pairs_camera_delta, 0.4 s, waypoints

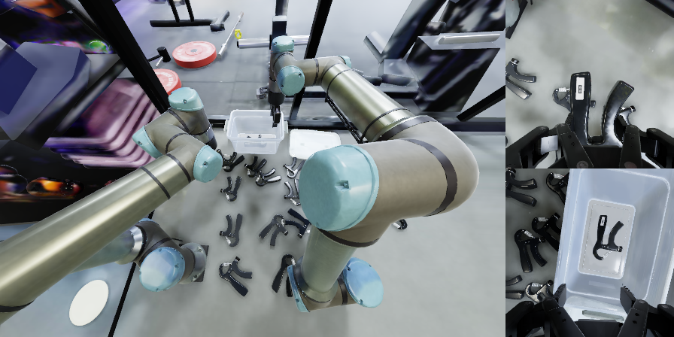R 107 -247 727, 3 48 87, -7 -87 49, 77. L -167 -28 637, 3 48 87, -42 -79 45, 59. Camera 763, -3 -48 -88

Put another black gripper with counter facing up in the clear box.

R: position x=+147 y=+50 z=-34 rotation rx=+0.1 ry=-5.5 rz=-10.3 grip=+1 | L: position x=+82 y=-128 z=+39 rotation rx=+0.6 ry=+6.5 rz=+11.9 grip=-41
